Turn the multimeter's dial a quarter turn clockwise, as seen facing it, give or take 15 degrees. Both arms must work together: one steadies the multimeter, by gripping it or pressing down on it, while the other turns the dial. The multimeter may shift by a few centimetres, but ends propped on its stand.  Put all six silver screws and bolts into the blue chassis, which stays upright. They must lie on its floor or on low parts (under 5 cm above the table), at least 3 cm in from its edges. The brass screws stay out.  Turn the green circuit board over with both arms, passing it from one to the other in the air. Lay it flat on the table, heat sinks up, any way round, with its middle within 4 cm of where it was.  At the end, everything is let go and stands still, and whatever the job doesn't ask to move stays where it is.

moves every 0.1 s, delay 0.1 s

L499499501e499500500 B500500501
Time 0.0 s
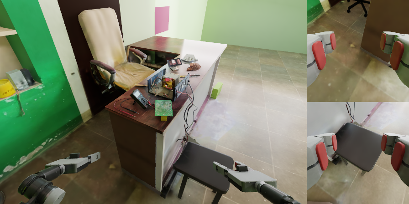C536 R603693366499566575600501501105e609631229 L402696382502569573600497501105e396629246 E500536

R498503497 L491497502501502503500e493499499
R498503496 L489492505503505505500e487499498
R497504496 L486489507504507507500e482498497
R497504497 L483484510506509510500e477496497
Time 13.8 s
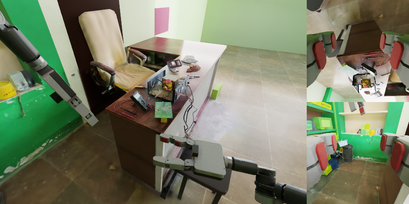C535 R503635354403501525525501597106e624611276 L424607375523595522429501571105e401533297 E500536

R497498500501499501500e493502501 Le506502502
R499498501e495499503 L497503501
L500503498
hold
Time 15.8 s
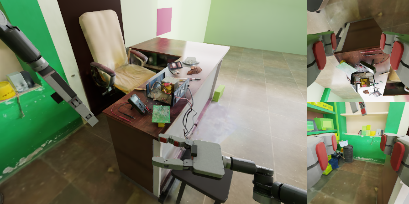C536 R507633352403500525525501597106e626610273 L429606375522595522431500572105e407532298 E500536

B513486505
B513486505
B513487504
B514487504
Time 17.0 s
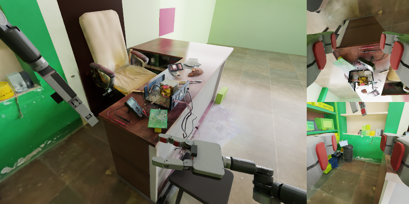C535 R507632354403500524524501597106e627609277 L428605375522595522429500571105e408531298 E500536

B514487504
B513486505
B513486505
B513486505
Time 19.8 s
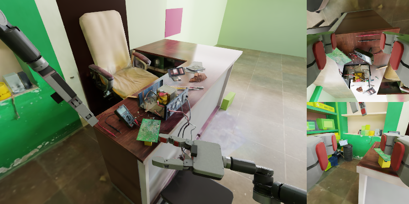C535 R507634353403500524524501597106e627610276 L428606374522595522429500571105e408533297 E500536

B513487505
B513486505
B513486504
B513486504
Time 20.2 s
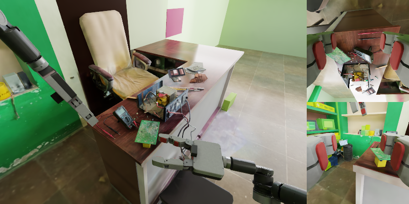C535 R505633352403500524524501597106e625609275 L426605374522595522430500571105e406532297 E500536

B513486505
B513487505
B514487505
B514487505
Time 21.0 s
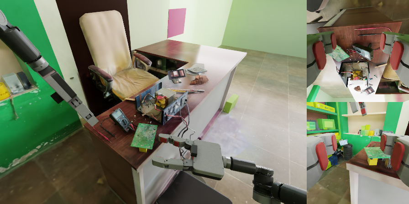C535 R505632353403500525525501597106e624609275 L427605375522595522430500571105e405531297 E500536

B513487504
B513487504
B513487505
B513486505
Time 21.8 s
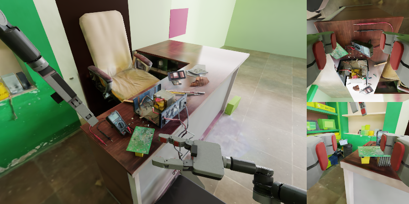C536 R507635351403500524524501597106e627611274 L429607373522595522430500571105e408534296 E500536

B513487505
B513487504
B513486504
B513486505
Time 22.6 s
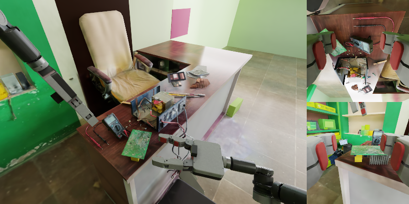C535 R505633353403500525525501597106e624610275 L427605376522595522431500572105e405532299 E500536

B514487505
B514486505
B513486505
B513486505
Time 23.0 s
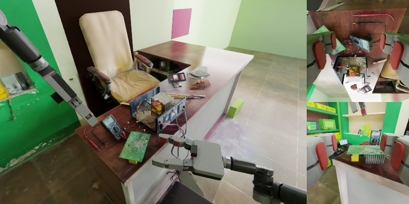C536 R505635352403500524524501597106e624611275 L426607374522595522430500571105e405533297 E500536

B513486504
B513486505
B513486505
B513486505
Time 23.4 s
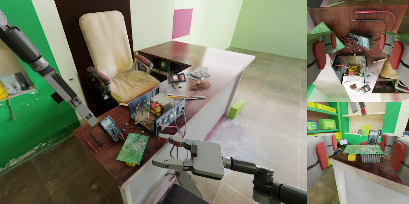C535 R504638355403500523523501597106e625615279 L426611376522595522429500571105e405537298 E500536

B513487505
B513487504
B514487505
B514486505
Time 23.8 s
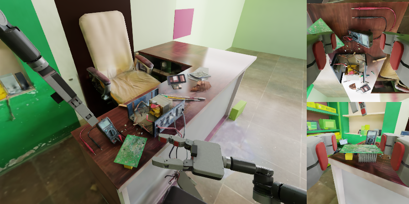C535 R506632354403500525525501597106e625608276 L427604376522595522430500571105e406530299 E500536

B514486505
B513486505
B513486504
B513486505
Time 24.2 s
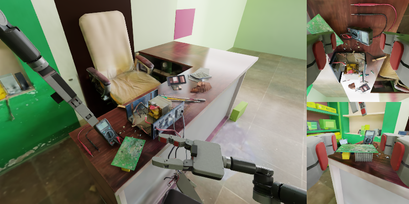C535 R505634349403500525525501597106e624610270 L427606372522595522431500572105e405532295 E500536

B513486505
B513486505
B510490503
B506494502
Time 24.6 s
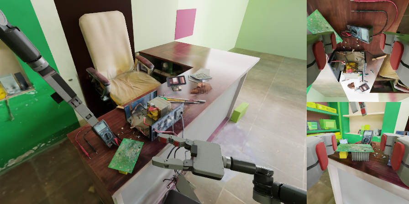C535 R504635353403500524524501597106e624611276 L426607374522595522429500571105e405533296 E500536

hold
hold
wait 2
R498506500
R495511501
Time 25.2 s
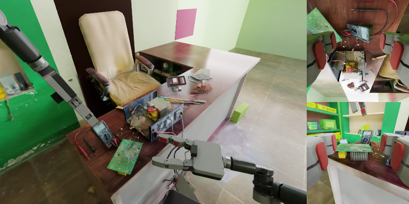C535 R505632350403500524524501597106e624608274 L427604372522595522430500571105e406530294 E500536

R494513501
R495513502
R495513502499501500500
R494513501e489504500
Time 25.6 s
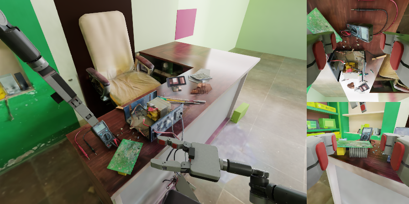C535 R503637352403500524524501597106e619609275 L427604372522595522430500571105e406530294 E500536

R496510500
R496510502
R494511502
R492512502
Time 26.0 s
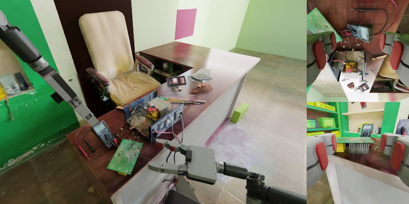C535 R501642352403500525525502597106e614609277 L427604372522595522430500571105e406530294 E500536

R493511502500501500500
R493510502e483499505
R494510501
R495511502
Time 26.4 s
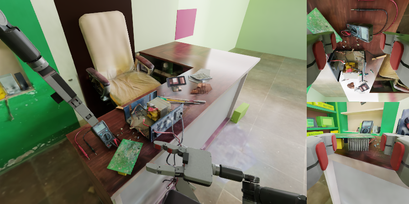C535 R499647353403500526526502597106e606608280 L427604372522595522430500571105e406530294 E500536

R496505501
R495504501
R493505502
R493504502
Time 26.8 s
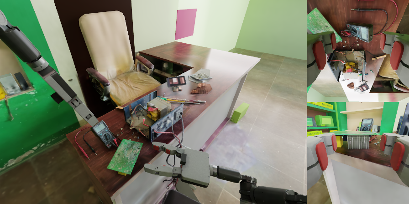C535 R497649353404501527527502596106e600606283 L427604372522595522430500571105e406530294 E500536

R494504501
R495505501
R496505501501499501500
R496504500500501500500
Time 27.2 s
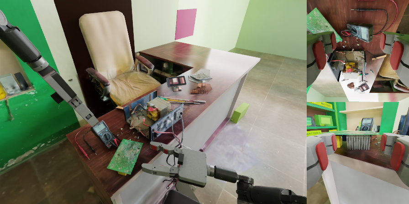C535 R494649354404501527527502596106e598605283 L427604372522595522430500571105e406530294 E500536

R497502500
hold
hold
hold
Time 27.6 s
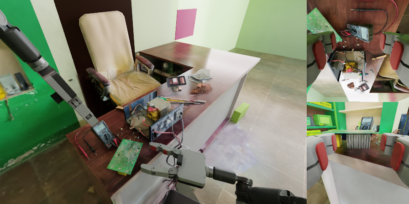C535 R493650354404501528528502596106e597606283 L427604372522595522430500571105e407529294 E500536

L500499494
L500498489
L500498487
L500496485
L501496485
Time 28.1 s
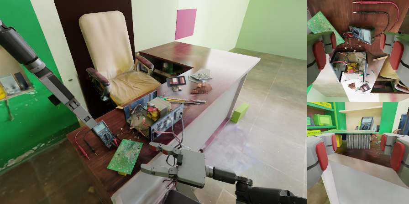C535 R493650354404501528528502596106e597606283 L426603367522595522430500571105e413520288 E500536

L500496487
L500497490
L499497491
L499497488
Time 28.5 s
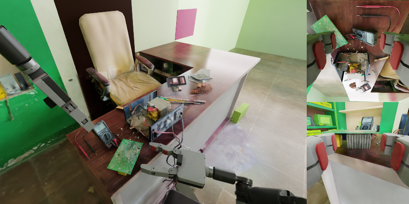C535 R493650353404501528528502596106e597606283 L427602362522595522430500571105e418513281 E500536

L500497487
L500498487
L500498488
L500497489
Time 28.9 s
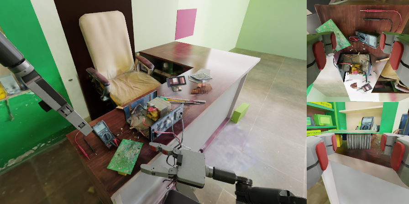C535 R493650353404501528528502596106e597606283 L427601356522595522430500571105e421509277 E500536

L500497490
L500499495
R499502501 L499499495
R498503501 L499499492
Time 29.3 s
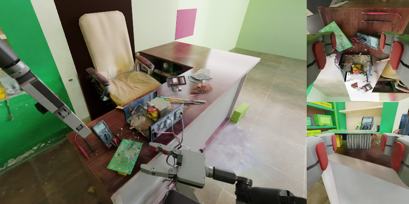C535 R493650353404501528528502596106e597606283 L427600353522595522430500571105e423506273 E500536

R497502501 L500499493
R497502501 L500499494
R498502500501499501500e499506502 L500499494e502504494
R498503501 L499501495
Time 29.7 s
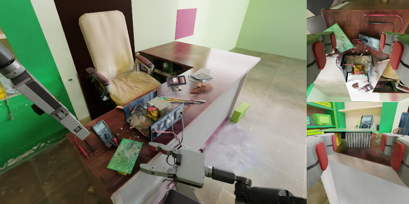C535 R492651354404502529529502596106e596606283 L427599350522595522430500571105e424505271 E500536

R498503501 L499499495
R498502501 L500499496
R499503501 L500501497
L500500496
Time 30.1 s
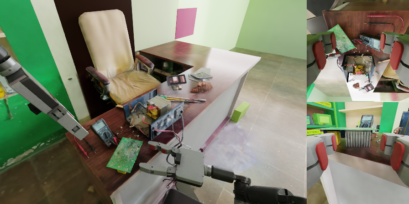C535 R495656360404501529529501596106e598611288 L430603354523595521431500572105e426510275 E500536

R499501500 L499500497
R499501500 L499500497
R499501501 L500500497
R499502501 L500499498
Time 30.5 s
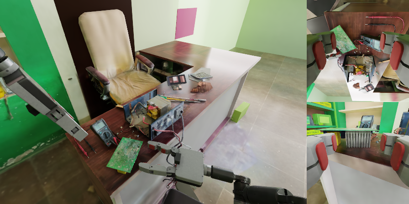C535 R494655360404501529529501596106e598611288 L430602352523595521431501572105e427509274 E500536

R499502500e499506502 L500500498e499506497
R499501500e502507501 L500500498e499506497
R499501501500499501500 L499501498
R500501501 L499500498
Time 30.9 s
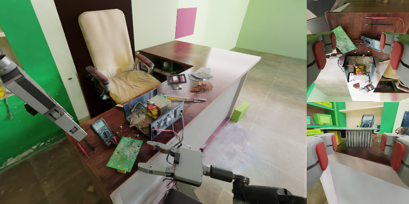C535 R491646356404501527527501596106e597603286 L428593347522595522430500572105e426500269 E500536

R499503500e496499500 L500501498
L500500498
R499500501 L499500498
R499499501 L500500497
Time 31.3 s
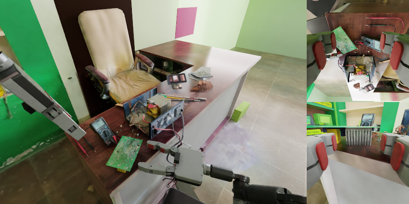C535 R491646357404501528528502596106e596602286 L428591347522595522430500572105e426500268 E500536

hold
hold
hold
hold
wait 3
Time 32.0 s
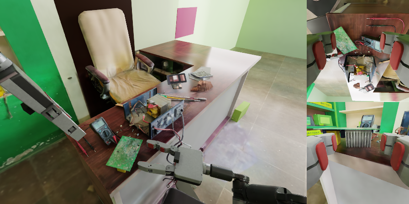C535 R491645357404500528528502596106e596602286 L428591346523595522430500571105e426499267 E500536

R494501502
R488502503
R487501503
R488502503e492502501 L499502501e501505500
R487501503
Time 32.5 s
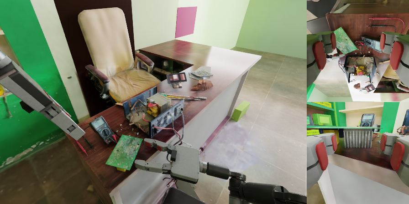C535 R486649355404501527527502596106e593607284 L427595343522595522430500571105e426505264 E500536

R486500503
R490502503e497504501 Le499505499
R493500502 L500498499
R493500502 L500497499
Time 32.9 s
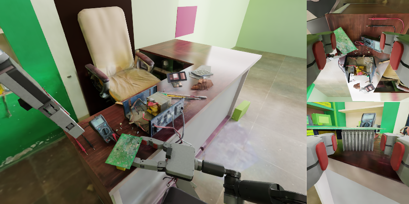C536 R483647356405500530530502595106e591606281 L428592343523595521432500573105e424505265 E500536

R496502501500500500460e497499499 Le500498499
R499500500500500500460 L500498500e501495499
R500501500500500500460 L500498500e502496500
R500500500500500500460 L500497499
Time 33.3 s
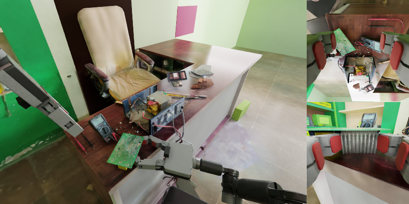C535 R481643360404500529529502596059e590603286 L427589346522595522431500572105e424502268 E500536

R500500499501500500460 L500498500
R500500500501500500460
R500500500500500500460
R500494500 L505499499
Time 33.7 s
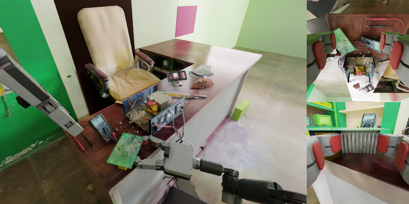C535 R481643360404500528528502596059e590602286 L427589346522595522431500572105e425502268 E500536

R500488500 L511500498
R500492500 L507500499
R499489498498503501490 L504498498
R498488497497505501490 L504500499
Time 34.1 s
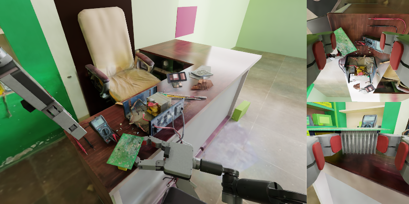C536 R481645356405500530530501595059e590605281 L430594343522595521431500572105e426504264 E500536

R497485495496506501490 L505497498
R498484494495507501490e555539453 L506497498
R498485494495508501490e568556444 L506498498e499501496
R506476501500509500490e554549449 L503500500
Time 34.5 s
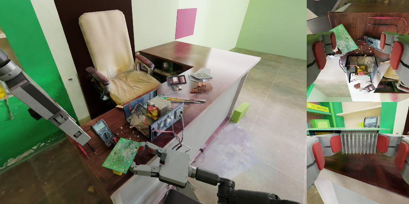C535 R477653359405499532532510594059e593615283 L434603349522595521431500572105e431508270 E500536

R515478506500511499490e535535452 L503501500
R507482498498510501490e513524458 L504501499
R500492492496508502490 L505501499
R496492489496506502490 L505500499
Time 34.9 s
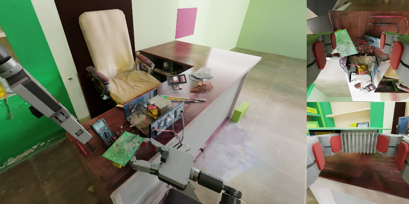C535 R481645360411500546545512588059e606627265 L435601349522595521431500572105e431508269 E500536

R495492489496506503490 L505500499
R496495492497504503490 L504500500
R495496491496504502490 L504501499e496496496
R494495490496505502490 L504501499e496496495
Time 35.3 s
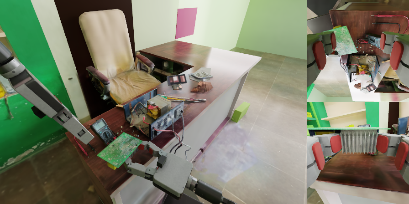C535 R479642356415500552552517584059e602632253 L437601348522595522431500572105e432508268 E500536

R494494488496506503490 L506500498
R494495487496506503490e475503463 L505500499
R494495487496506503490 L505500499
R495497491497504501490 L503501499
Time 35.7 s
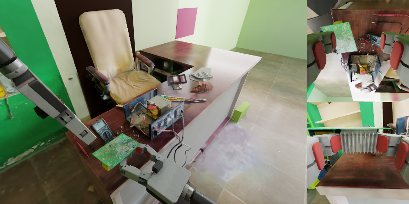C535 R476639351420500559558522578059e594634240 L439601348522595521431500572105e431507267 E500536

R495498491496504502490 L503500500
R494496489497506503490 L505500499
R493497487496506503490 L505501499e497497496
R493497487495506503490 L505501499e496497497
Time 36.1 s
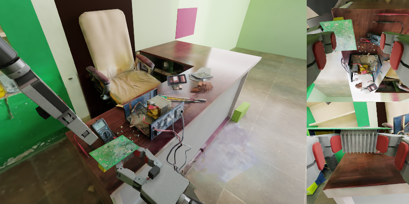C535 R474638347425501566564526573059e584631228 L441601347522595521431500572105e432507267 E500536

R493497487496506503490 L506500499
R495498491496505503490 L504500499
R498500496486502513490 L507500499
R500500499477500523490 L511500498
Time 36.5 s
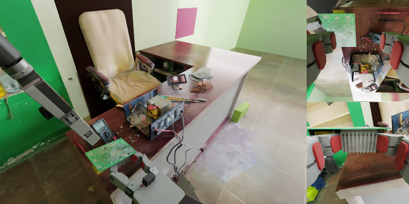C535 R471637342430502571567537565059e573626217 L443601347522595521431500572105e432507266 E500536

R500499500471500529490 L512501498
R500500499466500534490 L512501498
R500499499465500535490 L513500497e499497495
R500499500464500536490 L513500497e497497495
